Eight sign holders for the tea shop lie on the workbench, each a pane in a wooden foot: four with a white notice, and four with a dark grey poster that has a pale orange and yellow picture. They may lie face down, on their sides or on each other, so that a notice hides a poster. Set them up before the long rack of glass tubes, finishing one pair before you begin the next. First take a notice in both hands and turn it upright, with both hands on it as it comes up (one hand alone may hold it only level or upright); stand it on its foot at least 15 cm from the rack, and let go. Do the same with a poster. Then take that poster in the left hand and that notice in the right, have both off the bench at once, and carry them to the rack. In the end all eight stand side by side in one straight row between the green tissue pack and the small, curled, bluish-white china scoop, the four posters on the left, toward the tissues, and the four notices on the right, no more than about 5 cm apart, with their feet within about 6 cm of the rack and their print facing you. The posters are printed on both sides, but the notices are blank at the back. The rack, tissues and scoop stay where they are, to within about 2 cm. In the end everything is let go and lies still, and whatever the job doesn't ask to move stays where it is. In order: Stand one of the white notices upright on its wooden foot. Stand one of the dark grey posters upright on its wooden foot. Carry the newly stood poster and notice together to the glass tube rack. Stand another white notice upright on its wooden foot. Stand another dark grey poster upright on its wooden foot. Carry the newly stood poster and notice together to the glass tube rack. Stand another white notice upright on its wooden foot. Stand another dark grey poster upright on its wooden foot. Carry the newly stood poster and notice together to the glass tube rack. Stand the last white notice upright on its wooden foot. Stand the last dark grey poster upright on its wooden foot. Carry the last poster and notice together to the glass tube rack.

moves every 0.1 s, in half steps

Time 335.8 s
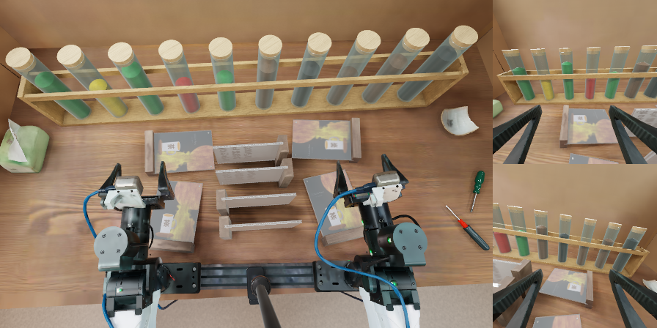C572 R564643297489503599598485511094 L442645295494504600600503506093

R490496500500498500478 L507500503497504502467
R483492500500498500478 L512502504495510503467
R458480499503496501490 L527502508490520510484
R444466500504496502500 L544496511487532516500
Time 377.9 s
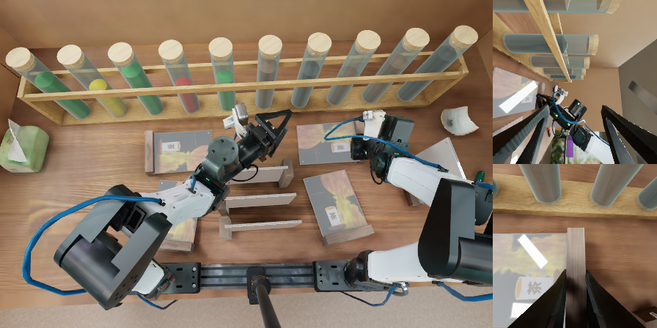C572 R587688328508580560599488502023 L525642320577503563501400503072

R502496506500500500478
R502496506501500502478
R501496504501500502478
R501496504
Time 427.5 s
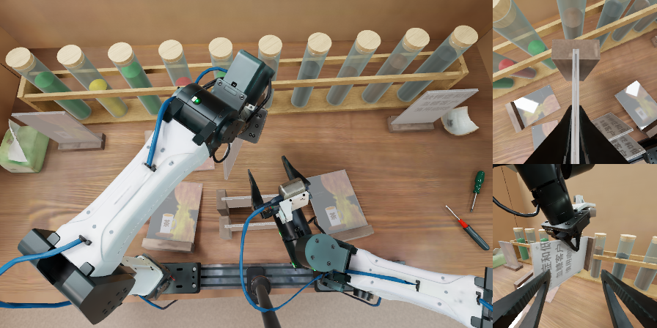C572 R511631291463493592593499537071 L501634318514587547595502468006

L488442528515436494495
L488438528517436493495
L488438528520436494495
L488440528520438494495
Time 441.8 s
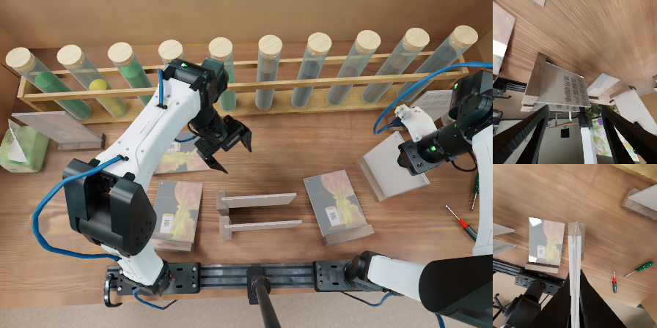C572 R590650296496600505593502536006 L495655300540586469576488564072

R504570481490536500495 L410514518531528525500
R503552486492526498495 L409516519530530526500
R500538490494516499495 L407518520531530527500
R502524496497510499495 L408518524533530526500
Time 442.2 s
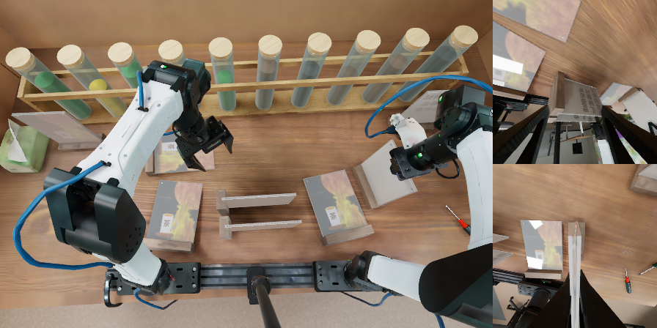C572 R590658294496600502597503525006 L482657302529593475584488553072

R502516496499506498495 L406516526533530526500
R499510496 L404514527533530526500
R499510496 L403514528531530527500
R502510496497504499535 L401516529530530530500
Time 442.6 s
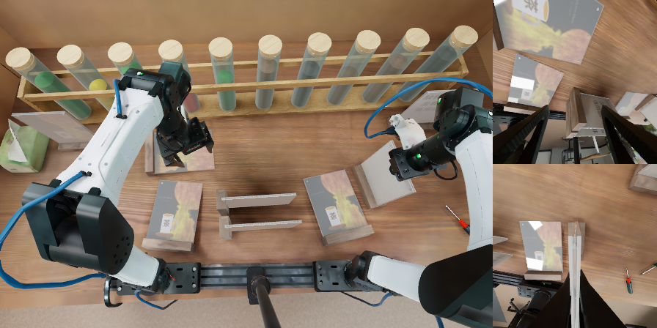C572 R590658294497600503597503523012 L469660304518597486591489541072

R502510496497504499535 L399516530530530530500
R502510496497502499521 L398514528529530531500
R499508496 L397514530526530531500
R499506498 L425508522518524526500
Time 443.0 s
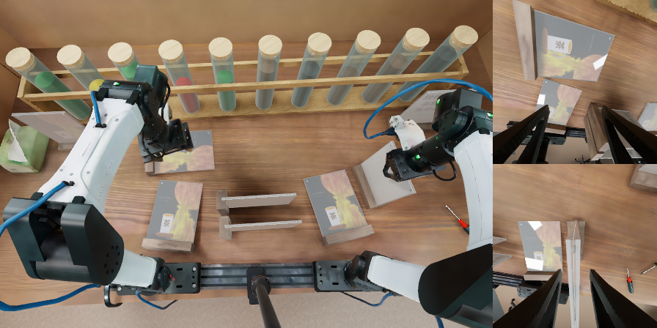C572 R590659294497600502597502522040 L455663308507600498596494529072

R500502500498500501533 L424510520516522528500
R500500500498500501533 L418512525518522529500
R500500500498500501515 L427508521515518526500
R500486500 L421514520514518527500
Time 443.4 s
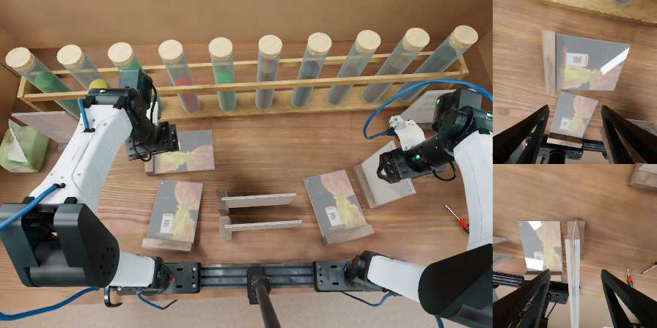C572 R590659294497600502597502522072 L445666311499600505598500520072

R500470500 L419518524515520529500
R502466503 L429516520511516526500
R503442512 L446522513505512521500
R500422510 L461530514504508517500
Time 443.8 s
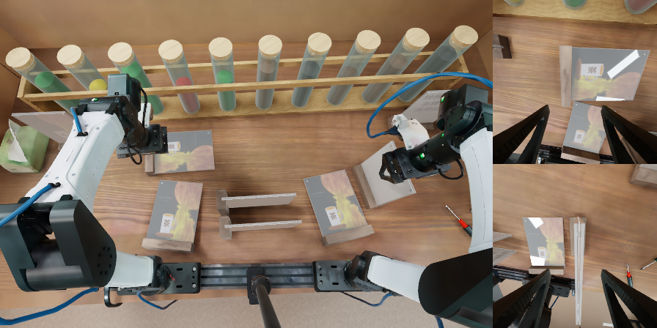C572 R590653292496600500597504522072 L437670313492599511599507513072

R499414513507500500500 L467536513505506514500
R481434518509500503500 L474534508501504512500
R465456519509502506500 L479528505497502509500
R455468519507502507500 L483522507497500509500
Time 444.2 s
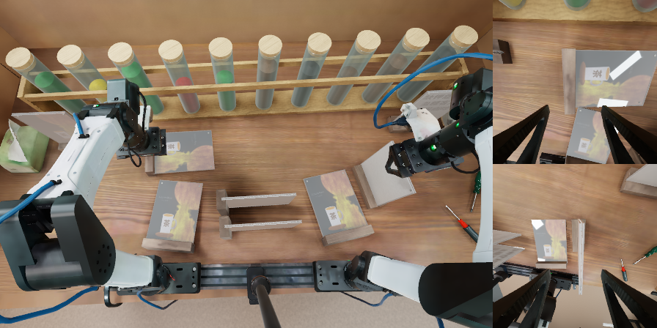C572 R588644293496600502598503522072 L435673314490599513599508511072

R455470519508502509500 L483520507498500508500
R458472517508502509500 L485518506498498508500
R464474515508502509500 L485516506498498508500
R467474513507502507500 L486514507498498508500
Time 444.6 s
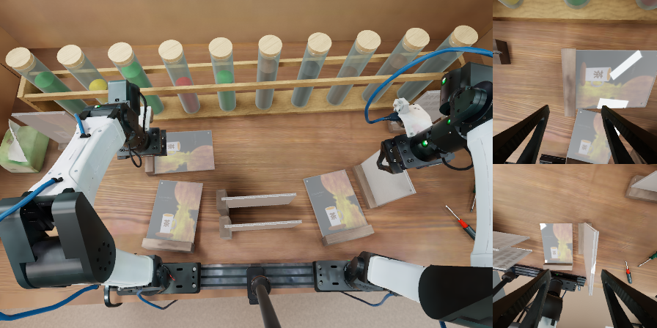C572 R583643295494600503598505521072 L435674314490599513599508511072

R472474512507502507500 L486514507498498508500
R473474514507502507500 L485512506498498508500
R475476513508502509500 L485512506498498508500
R473476514507502510500 L485510506498498508500
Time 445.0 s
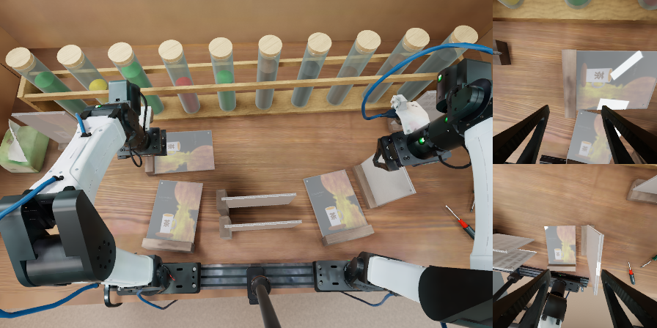C572 R580641296492600504598507520072 L434675315489599513599509511072

R478478510506500508500 L488508503498498508500
R482480510506500505500 L491504504
R486484507505500504500 L495500503
R488486508505498504500
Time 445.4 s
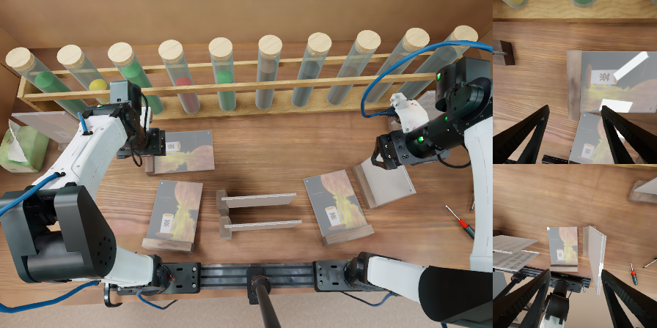C572 R579640296491600505598508519072 L433676315486598512599513511072

R488486508505498504500
R490486507505498504500
R492488506
R493492505
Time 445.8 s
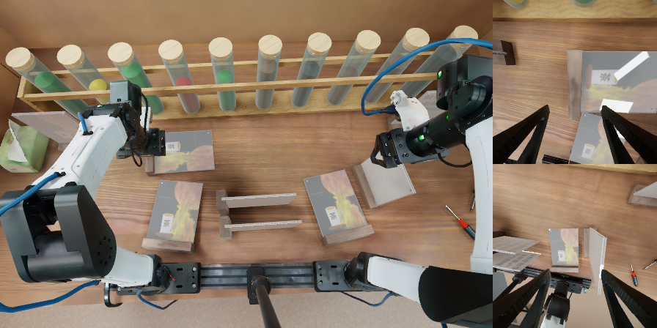C572 R578639297490599506598508519072 L433676315486598512599513511072

R497496502
hold
hold
hold
R494500499501502504500 L499502503503500498500
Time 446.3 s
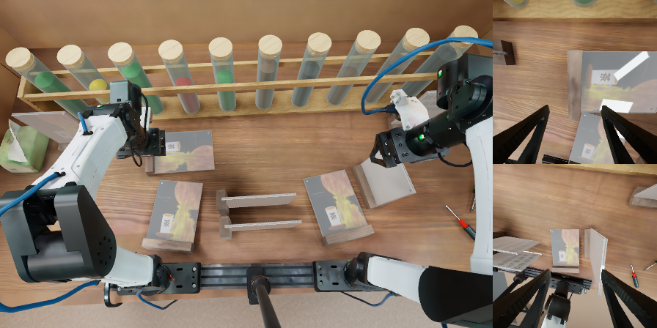C572 R577639297489599507598509520072 L433676315486598512598513512072

R488500501501504509500 L499506506506500498500
R472502502503508522500 L498520508509502499500
R459504504507512534500 L495536506509502499500
R450506501507516542500 L491548504
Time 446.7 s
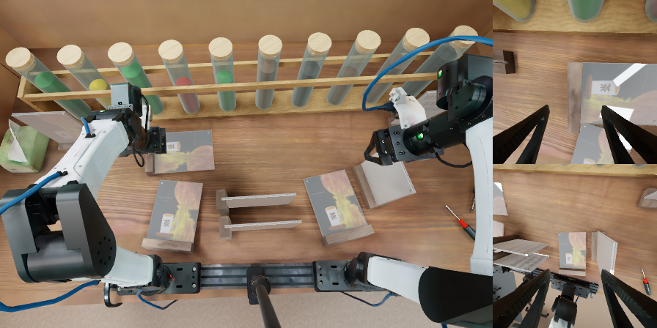C572 R573638298479597510597519518072 L432679319485597520598513513072

R444508500507518546500 L491556501
R447508497506520547500 L495552496494506499500
R450508498503520547500 L498544494496506498500
R453508498503518547500 L500528493496506498500
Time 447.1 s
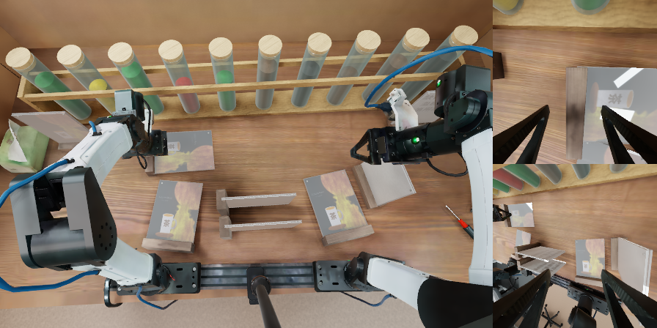C572 R565639299460590516592538511072 L430686320485597520598513513072

R453508498503518547500 L500518493496504498500
R454508497503518547500 L503510493
R454506497503518547500 L503508493
R458506499502518545500 L503506493
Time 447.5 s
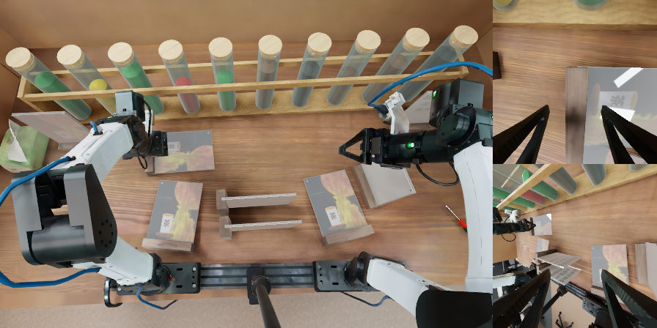C572 R558640300444579524582556507072 L430687320485597520598513513072

R460506498502518545500 L503506493
R462506497500518546500 L502506492496504498460
R463506496498518547500 L503506493498504497460
R465508495498518547500 L501504494499504498460
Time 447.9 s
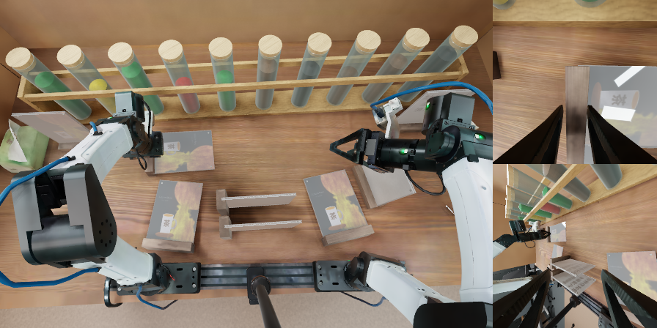C572 R552640301431565532570572504072 L430688320485597520599512512028

R465508495497516548500 L502504496499502498468
R467508494495516549500 L501504494498500501478
R468508493495516549500 L501504494498500501478
R470510489492516549500 L501504494498500501478
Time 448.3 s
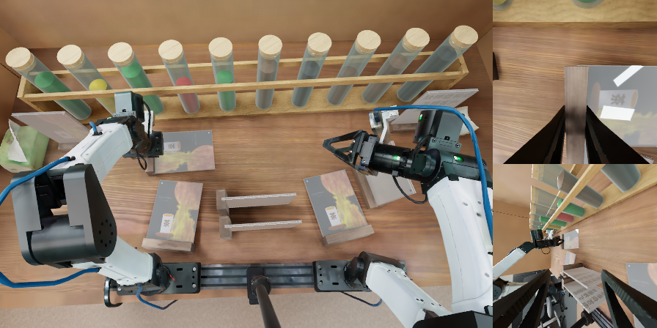C572 R547641303422548541554584504072 L430688320486597520599512512023

R471510486490514548500 L501504494
R474512486484512545500 L501500494
R475514485481510542500 L499496496
R477516484480508538500 L499478496
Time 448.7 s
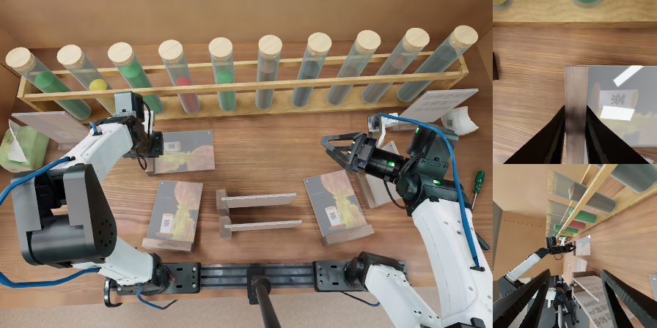C572 R544641304418530548537593505072 L430688320486597520599512512023

R476520483480506535500 L499460496
R479522483480506531500 L511434498
R481524484478506527500 L522408507506498501490
R487524485479504522500 L521402524514496500490
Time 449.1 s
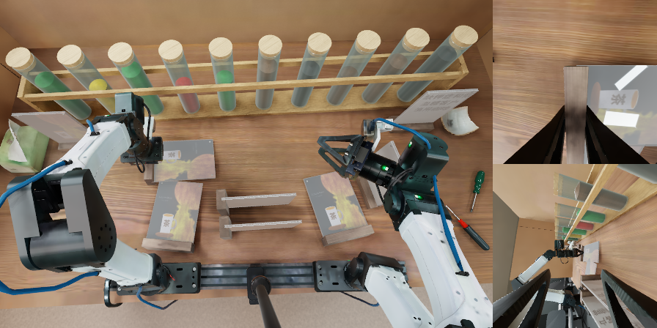C572 R542641304416520550525597504072 L432685313487599509599512509023

R489524488481504518500 L542396539524494500490
R490522490485504517500 L559398537526490499490
R489524491487504516500 L576402526522488497490
R493528490485504513500 L554418526521488498490
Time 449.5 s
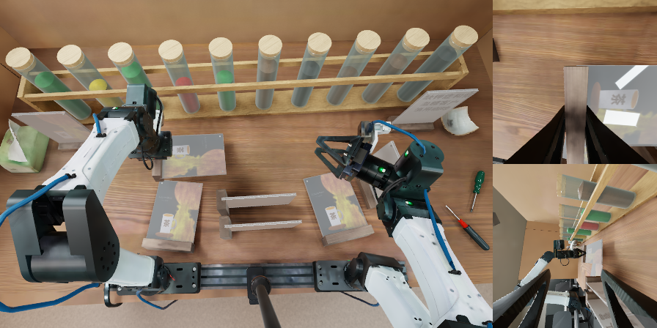C572 R540640304415514551518598504072 L441676313488599511599511510023

R493530493482504512500 L552418527522484497490
R495530496486506512500 L559414523521484498490
R493530497487506513500 L575404521521484495490
R496534498484508511500 L557414526524484496490
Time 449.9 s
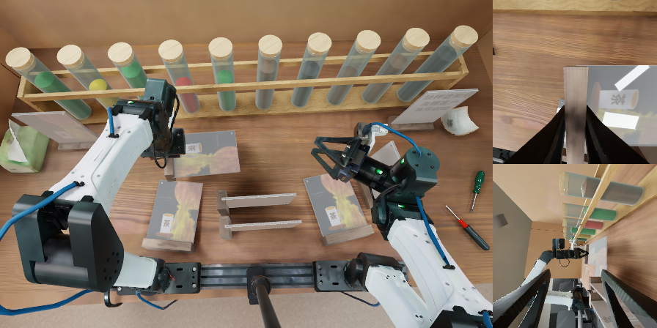C572 R538640303414508551512599504072 L451671312488599511599510513023

R496534498482508510500 L554414526524482496490
R496532501485510510500 L560412520521482495490
R495530503488510511500 L576406518520482494490
R498534504485510510500 L559418523523484494490
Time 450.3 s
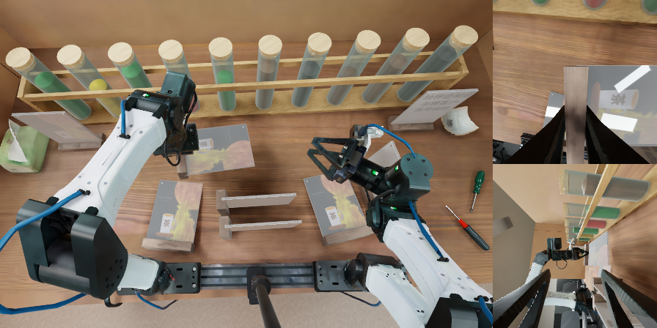C572 R537640303414505551508600504072 L460664312489599511598509517023

R498534504485510510500 L558418521522482493490
R496530505488510511500 L561418514517482493490
R495530506488512511500 L576410516519482492490
R499532506487512509500 L561428521520484494490
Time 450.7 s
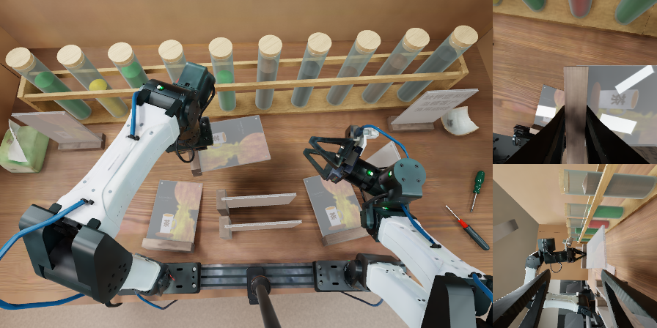C572 R535641304415501552503600503072 L469655311490599514597507521023

R499530506486510507500 L553438517515482494490
R497526507488510503500 L545442513512482497490
R496524508489508502500 L549440515514484495490
R496522508492510503500 L546440517515486494490
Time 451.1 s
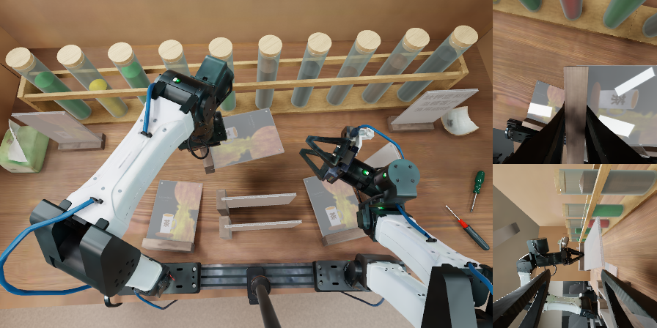C572 R533642305415501553501600500072 L476651311490599514596506526023

R498522508494510502500 L537446516515488494490
R501518509494510502500 L531452513514490495490
R505520507494508502500 L528454512514490495490
R505518504496508501500 L525456512512492497490
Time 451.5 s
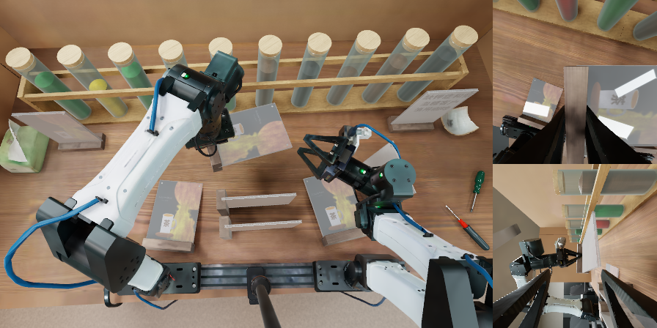C572 R532642306415500553500600500072 L480648311491599514596505529023

R505518504494508499500 L525456512514492495490
R504516502497508499500 L525456512514492495490
R504514502497508499500 L524456510512492497490
R504514499497506499500 L520458511512494497490
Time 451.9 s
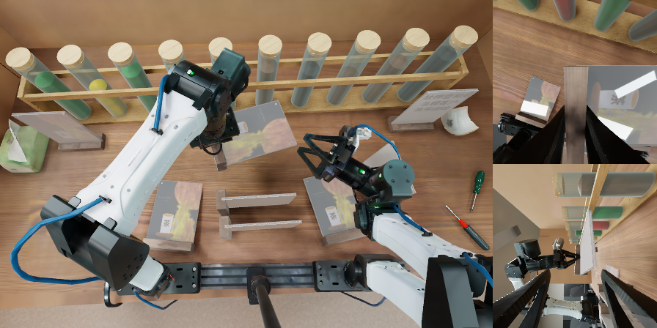C572 R533643306417500555500600499072 L482646311491599514595504531023

R503514501 L513464513512494497490
R503510501 L511466512512496497490
R500506500 L511466512512496497490
L511466512512496497490
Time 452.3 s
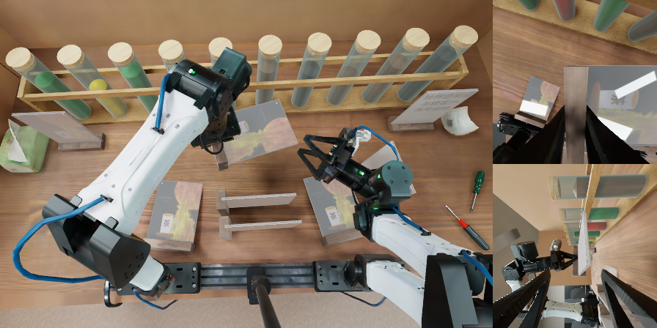C572 R533644306417501556500600497072 L483646311491599514595504531023

L510466510512496497490
L507472507511496498490
L502482503507498500490
L501486502
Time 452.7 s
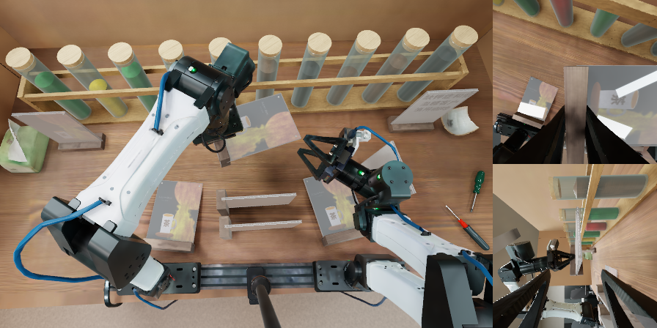C572 R533644306417501556500600497072 L484643312492598518594502533023

L500490500
L500492500
L500494500
L500494500
L500494500
L499496498
L499496498
hold
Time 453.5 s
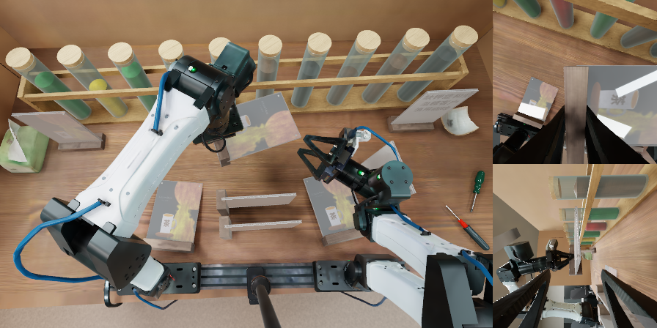C572 R533644306417501556500600498072 L484642313491598518594502533023

hold
hold
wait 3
R497500502
R493500505
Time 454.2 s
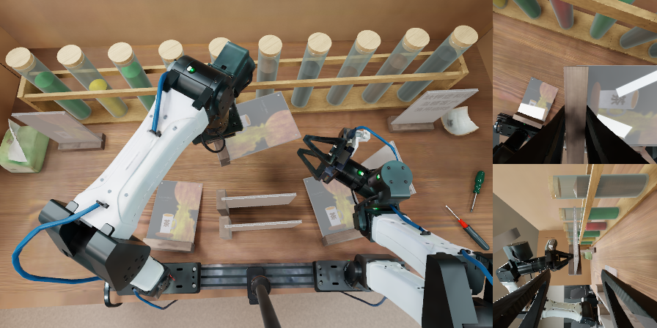C572 R532645306417501556500600497072 L484642312491598519594502533023

R479498515
R465494527504500502500
R458490538507504503500
R464484547507506503500
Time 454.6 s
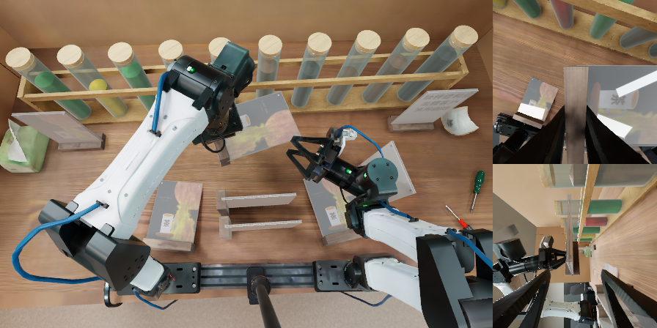C572 R526647307415502552500600497072 L484642312491598519594502533023

R473480545505508504500
R481478542505510504500
R484478537505508504500
R487480533505508504500
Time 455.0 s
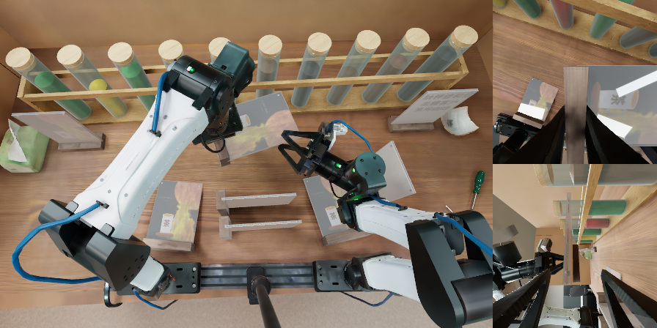C572 R521647310415501553500600498072 L484642312491598519594502533023

R487478531505506504500
R489480530505506504500
R492478527505506504500
R491480526503504505500
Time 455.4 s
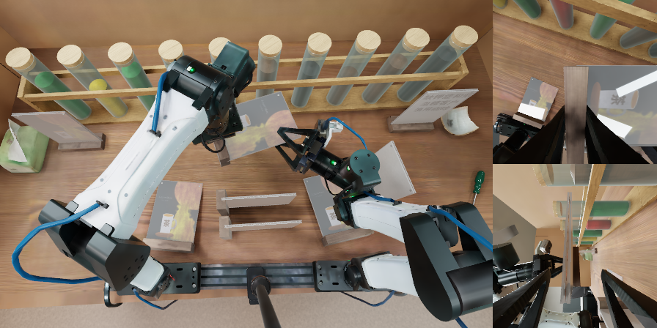C572 R519647312416500554500600499072 L484642312491598519594502533023

R491480526503504505500
R493480525502504503500
R497480521502504503500
R499480520502504503460
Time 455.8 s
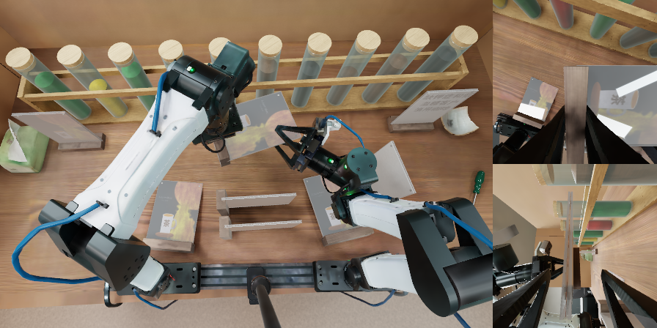C572 R518646313416500554500600500061 L484642312491598519594502533023

R500482517502504503460
R500482517502504503460
R500482517502504503467
R501486512502502503479
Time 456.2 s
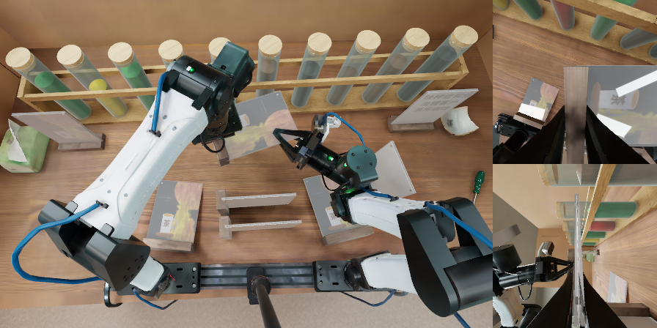C572 R517645314416498554499600501007 L483642313491598519594502533023

R503496508498504501494 L503502498
R503496508500504500494 L503502498
R503496508501504502494 L503502498
R505496507 L503502498
R505496507 L503502498
R505498507 L503502498
R505498507 L503502498
R505496507
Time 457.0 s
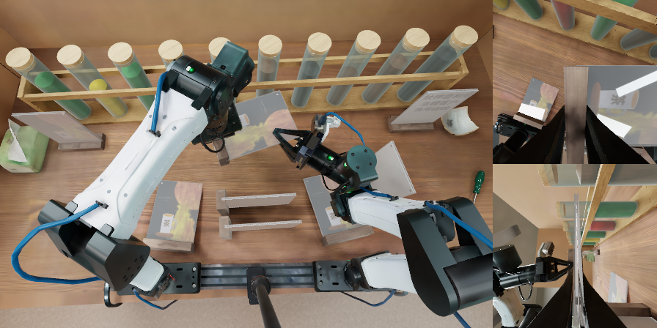C572 R517644314416498554498600500006 L483642313491598519594502533023

R505498507
R503498505
R503498505
R503498505
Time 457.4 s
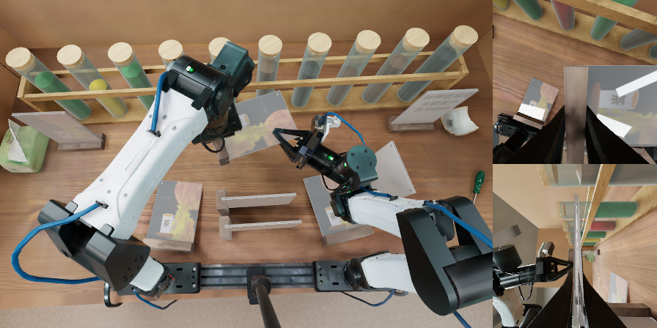C572 R517644314416498554498600501006 L483642313491598519594502533023

R502498506
R501498504
R502498503
R502498503
R502498503
R502498503
R502498503
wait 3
R499494503504500495495 L501502497502498496490
R499488503508498490495 L501502497506498491490
R498472501515494480494 L499504491512494479490
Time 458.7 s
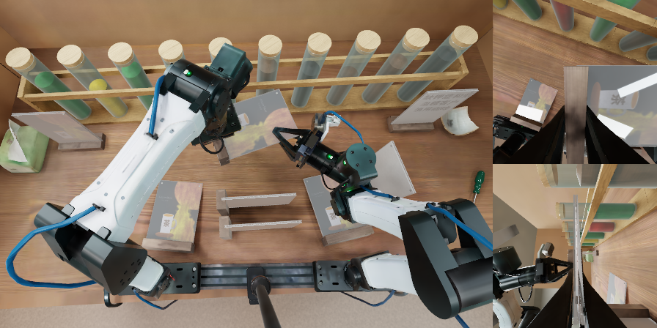C572 R517644315416501554502600501006 L483643313493597522594499535023

R496460498523492470494 L500502486518492470490
R495448496531488464494 L503500483521490464490
R495442496537486462494 L506498484522490458490
R494442495539486461494 L509502484521490456490
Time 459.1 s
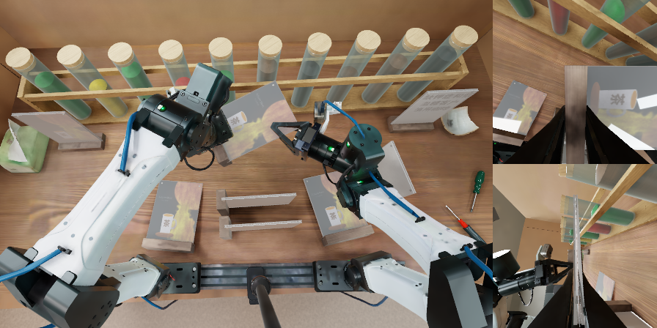C572 R516638316414512550521597512006 L482644312509592537589476538023

R493442493539486461494 L510502483520490455490
R490442492539486461494 L513502484520492455490
R488440493541484460494 L514500488521492456490
R487442492541484460494 L518500490523492455490
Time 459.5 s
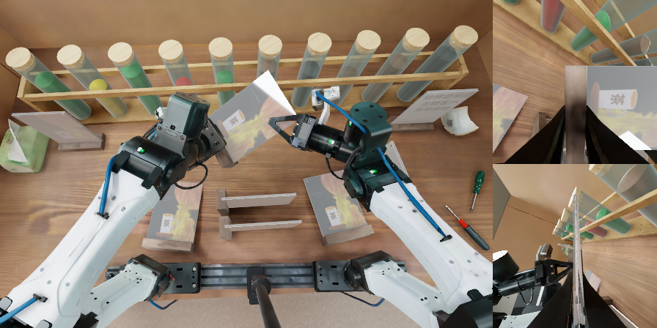C572 R514631315415525546541587528006 L483645310526582552578451539023

R487442492542484462494 L520498494523494455490
R483442490540484463494 L518498495521494456490
R483442490539484461494 L521496495522494458490
R482442488539484461494 L523494499524494457490
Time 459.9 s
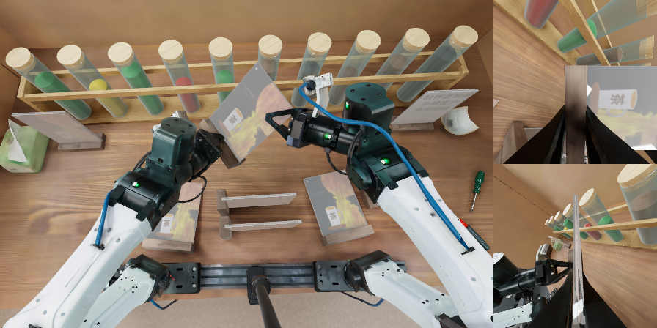C572 R512624314419538546557569544006 L485646310539564566560428534023

R479444488540484463494 L524492500524494457490
R479448488538482464494 L524494500523494460490
R478452486536482463494 L524494500521494459490
R475454488534480462494 L524494503521492459490
